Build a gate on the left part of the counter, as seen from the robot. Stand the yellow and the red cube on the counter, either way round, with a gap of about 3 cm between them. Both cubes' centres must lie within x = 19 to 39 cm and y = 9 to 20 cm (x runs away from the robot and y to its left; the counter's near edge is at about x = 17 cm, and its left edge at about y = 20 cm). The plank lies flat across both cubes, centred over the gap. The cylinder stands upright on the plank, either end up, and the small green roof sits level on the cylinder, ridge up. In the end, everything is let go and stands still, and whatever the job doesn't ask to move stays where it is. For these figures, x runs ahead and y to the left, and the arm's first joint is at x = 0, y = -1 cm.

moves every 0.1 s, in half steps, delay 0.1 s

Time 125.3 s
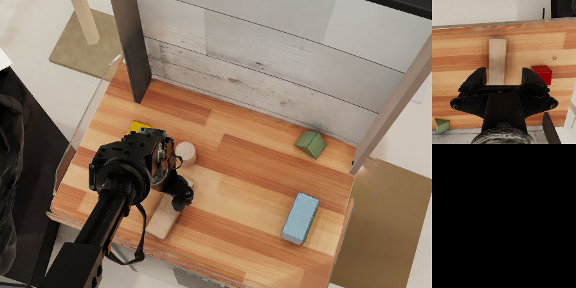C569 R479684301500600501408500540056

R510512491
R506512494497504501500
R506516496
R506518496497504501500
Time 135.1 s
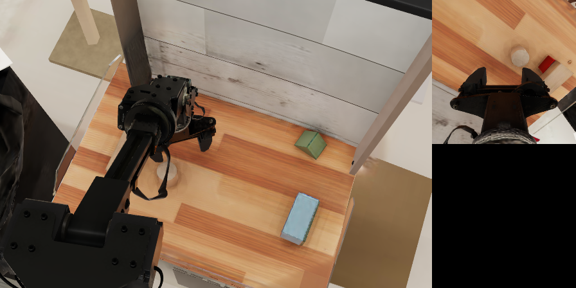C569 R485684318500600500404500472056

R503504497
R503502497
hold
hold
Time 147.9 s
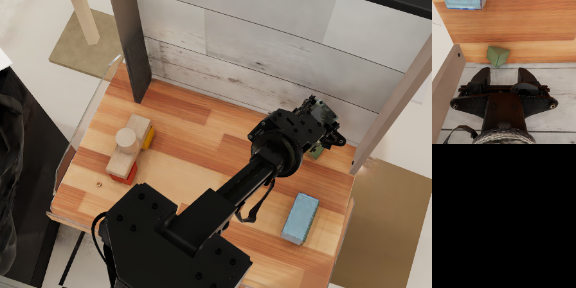C569 R529683325516591538407501537044

R503518491
R503520491
R503518492
R503512491
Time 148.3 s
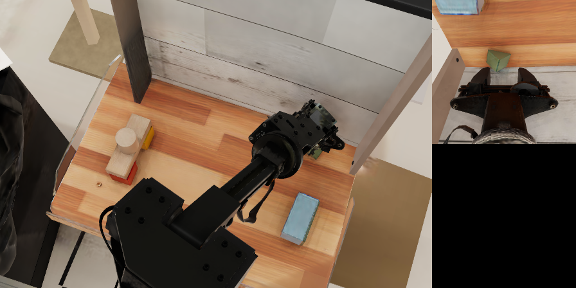C569 R529687325517591538408501539044

R503504492
R503502492
R503504491
R503504492
R502502494
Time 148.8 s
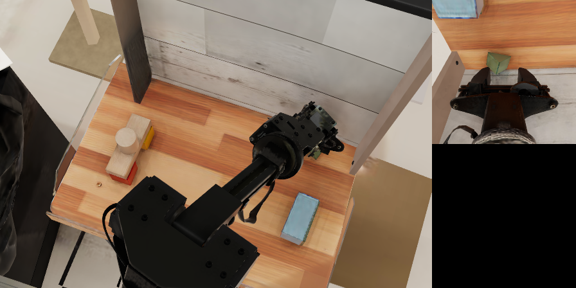C569 R529687325516591537408500540044

R501502496
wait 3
R505506504
R508512507503498499500
R512514508
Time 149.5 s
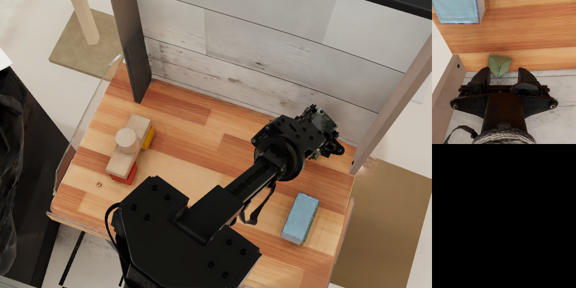C569 R529689324516592537408499540044

R510510508
R508508509
R509506510
R510508508
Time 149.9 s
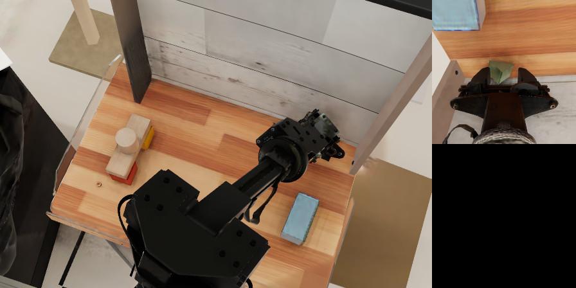C569 R530692325515592536408499540044

R506506506
R506502506
R504498506501498498481
R502496505501498498481
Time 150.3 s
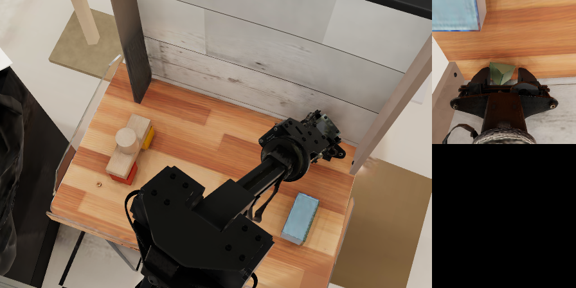C569 R531694325515592536408499540035

R503496503501500498490
hold
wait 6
R493502496500498500494
R489502490497498501494
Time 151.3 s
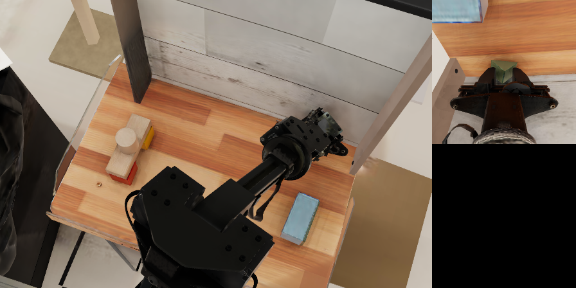C569 R532692326516591538408499540027

R485500482495500502495
R477502473492500504500
R474500470490500505500
R474504470490500505500
